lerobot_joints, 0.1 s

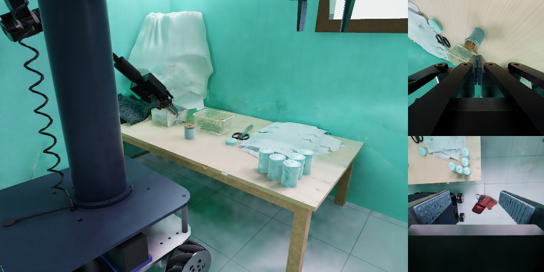R joints 14 -8 -114 94 102 16, 316 -492 444, 3 2 -100, 2 -100 -1, 84. L joints 70 71 -86 29 67 47, 394 107 129, 72 -5 -69, -34 85 -41, 0. Camera -319 -758 452, 67 65 -36, 70 -72 0
{"right_j1.pos": 14.1, "right_j2.pos": -8.3, "right_j3.pos": -114.4, "right_j4.pos": 94.3, "right_j5.pos": 101.7, "right_j6.pos": 16.1, "right_grip.pos": 100, "left_j1.pos": 70.1, "left_j2.pos": 70.8, "left_j3.pos": -86.0, "left_j4.pos": 28.7, "left_j5.pos": 66.7, "left_j6.pos": 47.4, "left_grip.pos": 1}

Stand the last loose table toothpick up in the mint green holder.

{"right_j1.pos": 14.1, "right_j2.pos": -8.3, "right_j3.pos": -114.4, "right_j4.pos": 94.3, "right_j5.pos": 101.7, "right_j6.pos": 16.1, "right_grip.pos": 100, "left_j1.pos": 66.4, "left_j2.pos": 73.3, "left_j3.pos": -84.9, "left_j4.pos": 24.2, "left_j5.pos": 66.5, "left_j6.pos": 70.5, "left_grip.pos": 0}
